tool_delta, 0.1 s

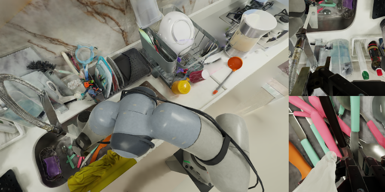R -381 979 164, -27 95 -13, -46 -1 89, 16. L -450 420 -57, -29 88 38, -83 -3 -56, 88. Camera 1014, 0 90 44, 100 0 0

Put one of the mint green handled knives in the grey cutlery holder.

R500499498500500500484
